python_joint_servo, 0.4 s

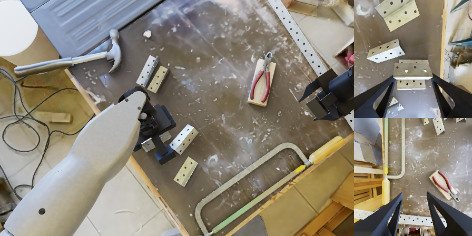R joints -57 -65 79 96 -11 -4 69, 508 -280 142, -15 40 -90, 94 33 -1, 54. L joints 62 37 -89 -82 -20 -27 74, 559 117 49, -16 -4 -99, -28 96 0, 80. Camera 436 85 914, 17 -5 -98, -26 -97 0
right.servo_j([-1.001, -1.130, 1.374, 1.674, -0.199, -0.064, 1.212])
right.gripper.move(0.054)
left.servo_j([1.075, 0.647, -1.552, -1.428, -0.351, -0.470, 1.285])
left.gripper.move(0.080)

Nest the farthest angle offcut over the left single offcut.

right.servo_j([-1.000, -1.130, 1.376, 1.673, -0.198, -0.068, 1.213])
left.servo_j([1.058, 0.639, -1.562, -1.405, -0.365, -0.479, 1.263])
left.gripper.move(0.075)
